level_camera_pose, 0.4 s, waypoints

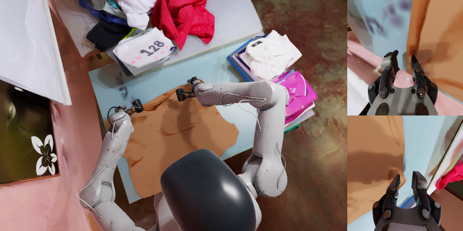R 109 1147 465, -21 80 56, -27 -60 75, 31. L -290 1147 285, -23 87 44, 39 50 -78, 31. Camera 1175, 0 97 23, 100 0 0
R527787366479580556473440575031 L427787321477587544539550422031

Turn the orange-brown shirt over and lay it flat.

R527789368479580556473440575030 L427789322477587544539550422030
